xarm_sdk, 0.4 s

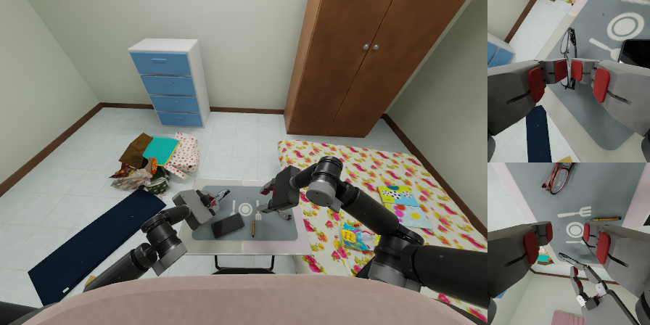R 455 -89 110, 23 34 -91, -96 24 -15, 70. L 483 150 64, 58 -21 -79, -72 -58 -38, 10. Base. Camera 78 2 829, 65 -1 -76, -1 -100 0
right.set_servo_cartesian([454.9, -88.7, 110.0, -170.5, 22.6, -100.7])
right.set_gripper_position(564)
left.set_servo_cartesian([482.8, 150.1, 64.1, -154.5, -29.2, -64.1])
left.set_gripper_position(78)
base.move(0.0, 0.0, 0.0)

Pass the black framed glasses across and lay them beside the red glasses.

right.set_servo_cartesian([454.7, -88.7, 110.0, -170.5, 22.6, -100.7])
right.set_gripper_position(572)
left.set_servo_cartesian([479.4, 109.4, 66.8, -147.6, -29.7, -81.8])
